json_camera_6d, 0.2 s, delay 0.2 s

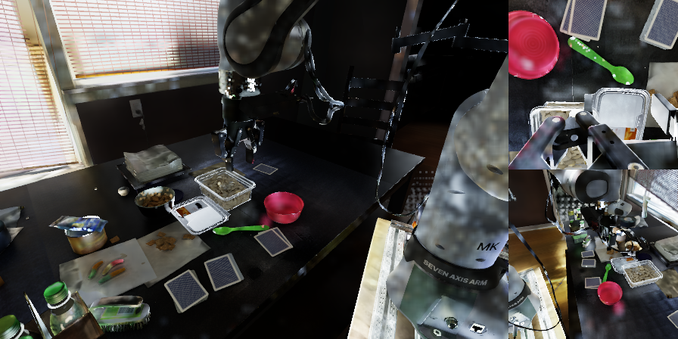R -34 -15 623, 0 89 46, -71 32 -62, 60. Camera 493, 0 -89 -46
{"arm": {"position": [-0.034, -0.015, 0.623], "rotation": [0.701, 0.329, -0.633, -0.713, 0.318, -0.625], "gripper": 0.060}}

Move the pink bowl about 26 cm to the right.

{"arm": {"position": [0.015, 0.056, 0.712], "rotation": [0.458, 0.406, -0.791, -0.865, 0.410, -0.290], "gripper": 0.045}}
